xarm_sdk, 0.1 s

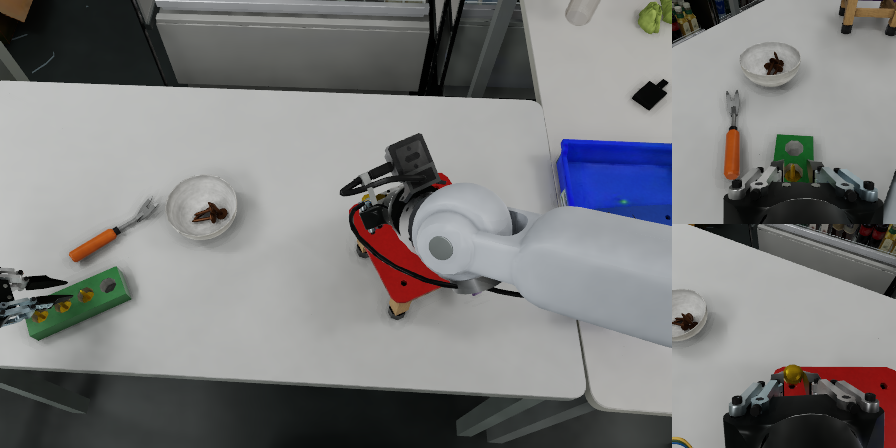R 569 -7 183, 51 28 -81, 50 -87 1, 22. L 433 464 80, 41 -58 -71, -82 -57 -1, 25. Camera 167 14 896, 45 3 -89, 7 -100 0
right.set_servo_cartesian([569.3, -6.9, 182.8, 179.1, -35.5, 30.3])
right.set_gripper_position(205)
left.set_servo_cartesian([432.9, 464.5, 79.9, -179.4, -44.9, -55.4])
left.set_gripper_position(239)

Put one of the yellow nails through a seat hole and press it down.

right.set_servo_cartesian([569.4, -7.0, 183.0, 179.2, -35.5, 30.2])
right.set_gripper_position(0)
left.set_servo_cartesian([433.0, 464.5, 73.5, -179.4, -44.7, -55.3])
left.set_gripper_position(251)
